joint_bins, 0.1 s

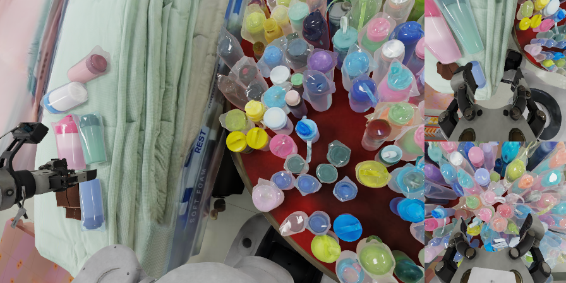R joints -11 -40 33 -98 -26 32 78, 561 -245 341, 58 7 -81, 16 -99 3, 121. L joints 33 70 -65 -118 -58 7 -87, 171 424 558, 24 8 -97, 32 -95 0, 81. Camera 359 -92 977, -1 47 -88, 37 -82 -44

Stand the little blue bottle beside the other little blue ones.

128 128 128 128 128 128 128 255 128 142 137 127 123 116 129 171
